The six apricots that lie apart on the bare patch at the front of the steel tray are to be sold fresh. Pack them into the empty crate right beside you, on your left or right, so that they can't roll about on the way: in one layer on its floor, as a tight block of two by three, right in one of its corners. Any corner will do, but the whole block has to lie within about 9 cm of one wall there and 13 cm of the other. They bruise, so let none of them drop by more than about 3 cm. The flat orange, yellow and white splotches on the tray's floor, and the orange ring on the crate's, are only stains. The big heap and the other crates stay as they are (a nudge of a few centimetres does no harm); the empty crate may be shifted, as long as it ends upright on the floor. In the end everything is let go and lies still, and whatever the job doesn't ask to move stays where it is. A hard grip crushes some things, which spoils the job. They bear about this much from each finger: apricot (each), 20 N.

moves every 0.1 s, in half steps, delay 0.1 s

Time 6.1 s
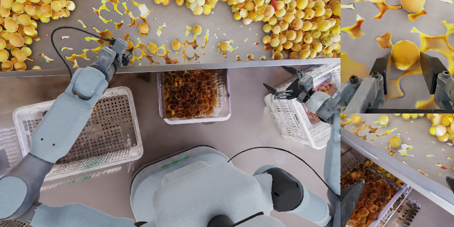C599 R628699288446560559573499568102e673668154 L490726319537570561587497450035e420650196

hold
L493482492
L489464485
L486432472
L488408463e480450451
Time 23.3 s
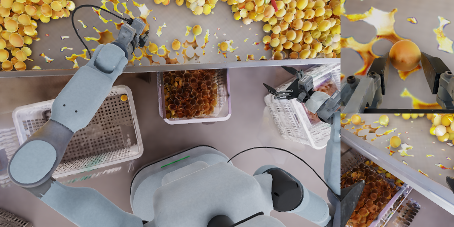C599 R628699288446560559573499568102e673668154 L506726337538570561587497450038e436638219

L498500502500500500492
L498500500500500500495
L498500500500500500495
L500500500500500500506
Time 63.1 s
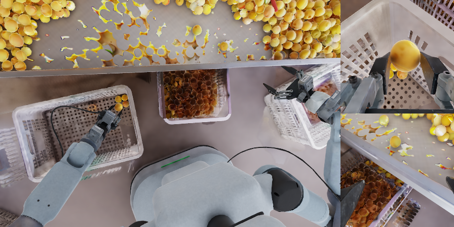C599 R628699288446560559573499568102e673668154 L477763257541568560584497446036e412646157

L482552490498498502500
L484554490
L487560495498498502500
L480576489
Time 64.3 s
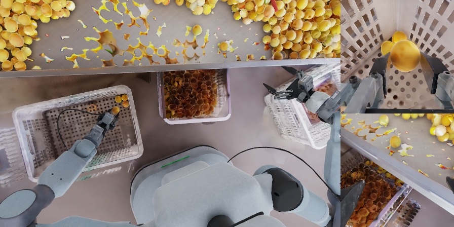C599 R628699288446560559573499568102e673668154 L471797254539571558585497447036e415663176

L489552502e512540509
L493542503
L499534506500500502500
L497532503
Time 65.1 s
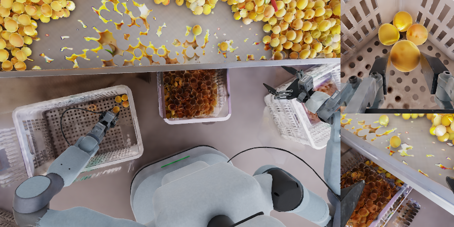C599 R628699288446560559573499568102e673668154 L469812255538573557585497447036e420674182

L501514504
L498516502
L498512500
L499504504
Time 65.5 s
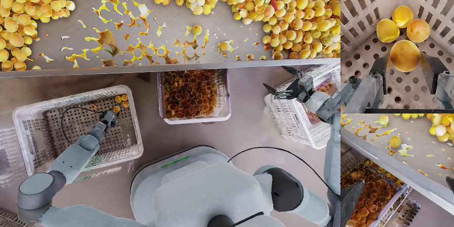C599 R628699288446560559573499568102e673668154 L469815255538574556585497447036e421675183

hold
hold
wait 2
L505512507
L509522514
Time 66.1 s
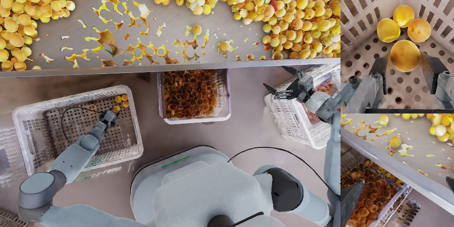C599 R628699288446560559573499568102e673668154 L469816256538574556585497447036e421676184

L510526512
L504522511
L501514504
L503508507
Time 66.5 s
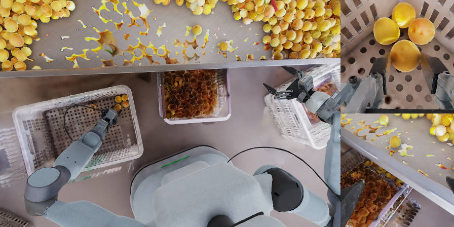C599 R628699288446560559573499568102e673668154 L471820258538574556585497447036e424680187

L504506509
L506508511
L506508511
L504508509
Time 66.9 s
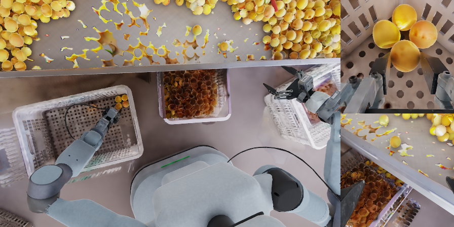C599 R628699288446560559573499568102e673668154 L472822260538573556585497447036e425681188

L503504505
L501502504
L500502502500498500514
L500500502500498500514
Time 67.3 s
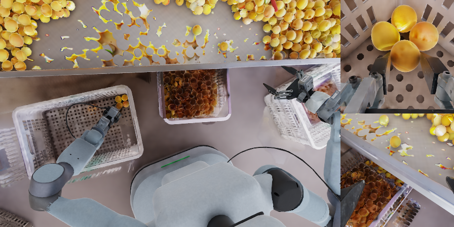C599 R628699288446560559573499568102e673668154 L473822261538574556585497447037e426682189

L500500502500500500511
hold
hold
hold
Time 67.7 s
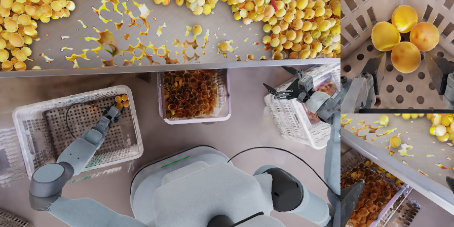C599 R628699288446560559573499568102e673668154 L473822261538573556585497447049e425682189

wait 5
L495482493
L491464486
L485432474500500500507
L486410468500500500507
L495390474505500497506
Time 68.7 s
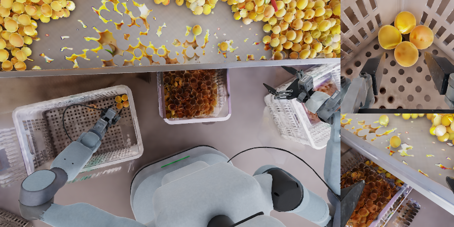C599 R628699288446560559573499568102e673668154 L470813258537574556585497447052e421675183

L507380479505500495500e463432406
L514378483505500495500e471438397
L518372492508500493500
L530372504508502493500
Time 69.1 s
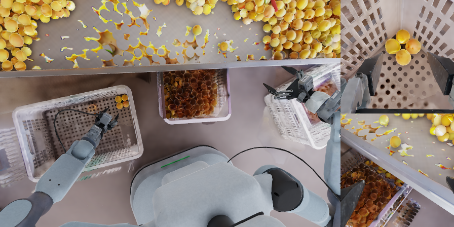C599 R628699288446560559573499568102e673668154 L468791253538572558585498447056e414661166

L532374511505502495500
L540376521505504497500
L543378526505504497500e504478437
L549380529505504497500e505486450
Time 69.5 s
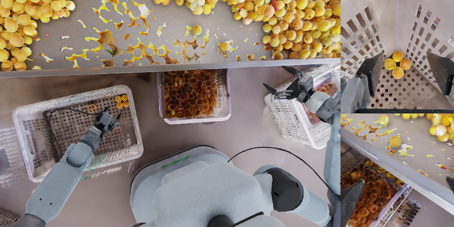C599 R628699288446560559573499568102e673668154 L473767255540570559584497446056e413652153

L548382531505502497500
L554384534505504497500
L552384536504504499500
L553386538504504499500
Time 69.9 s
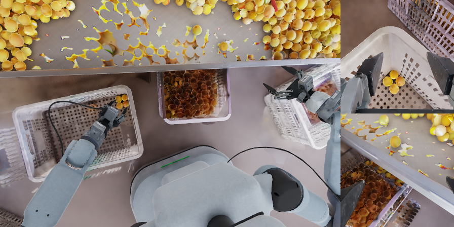C599 R628699288446560559573499568102e673668154 L482745261542569560584497445056e413649147

L553388540504504499500
L558394545504506499500
L559398550504504499500e496500548
L564406555e498498567
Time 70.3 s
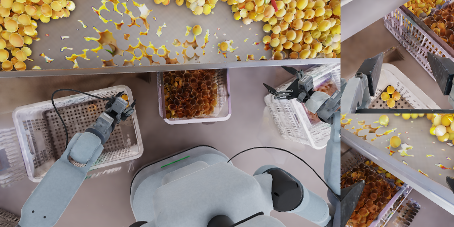C599 R628699288446560559573499568102e673668154 L492724270544567559582496443056e413647153

L570414556504504499500
L564434553
L548452552
L543464546
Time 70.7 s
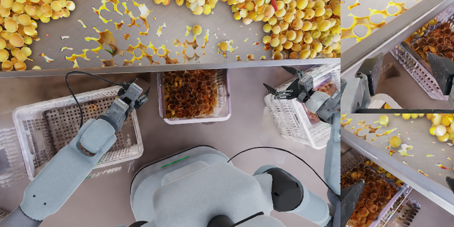C599 R628699288446560559573499568102e673668154 L505709280546566559581496442056e413645167

L530474533
L531480535e512466556
L540484544e519458570
L548482552
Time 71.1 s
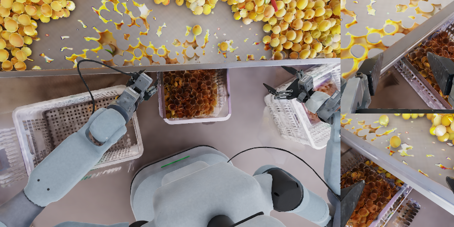C599 R628699288446560559573499568102e673668154 L514704287546566559581496442056e415642180

L529490537
L530494539
L540498550502496500500e531472566
L552498554e541466576
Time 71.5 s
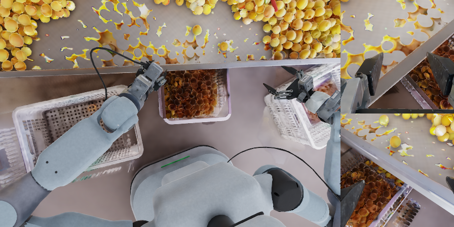C599 R628699288446560559573499568102e673668154 L522702296545566560581497442056e419638193

L529502537
L528504541
L539508547
L552508554500498498500e547484566
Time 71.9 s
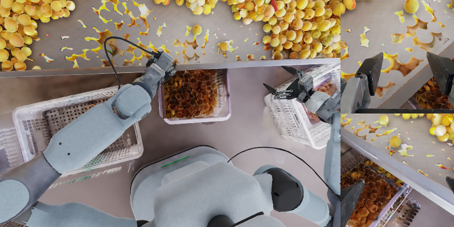C599 R628699288446560559573499568102e673668154 L530703304545566560582498442056e426634205

L530504541e535480545
L526508540
L536512549500496502500
L550516554
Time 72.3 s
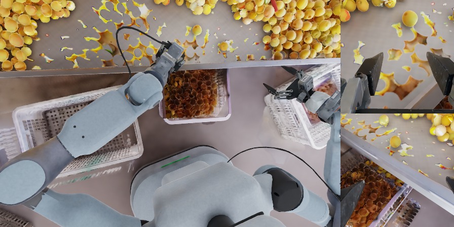C599 R628699288446560559573499568102e673668154 L539704313544566561582497443056e434632215

L532510540
L528514541
L537522547498496502500e552498544
L543524546e557498547
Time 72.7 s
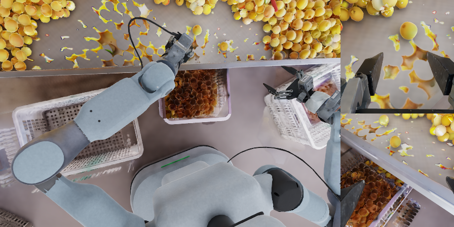C599 R628699288446560559573499568102e673668154 L547707321544566561583497444056e443633224

L526518539
L515518532498498502500
L517524524
L516522520
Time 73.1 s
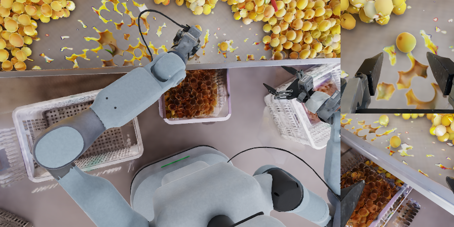C599 R628699288446560559573499568102e673668154 L554710328543567560583498444056e452633231

L511520517
L507516514498500502500
L506512511
L506512510
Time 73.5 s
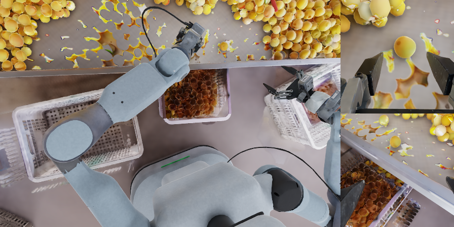C599 R628699288446560559573499568102e673668154 L556713331542568560583497444056e456635234

L507514508
L507514508
L505510507498498502500
L501508504
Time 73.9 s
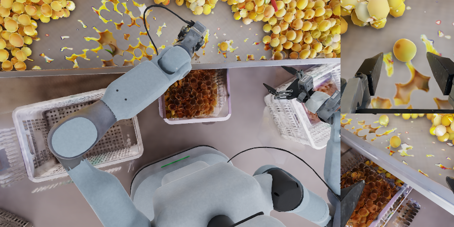C599 R628699288446560559573499568102e673668154 L558714333542569559583497444056e458636235

L500504502
L498502502
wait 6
L505518507
L510532512
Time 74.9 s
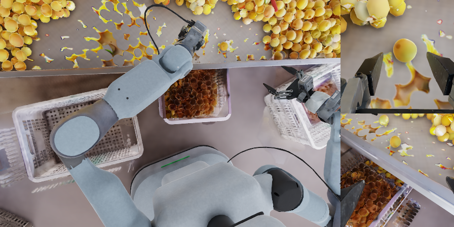C599 R628699288446560559573499568102e673668154 L558715333541569559583497445056e459636236

L513538513
L508528510
L506520511502500500495
L506516510502500500495
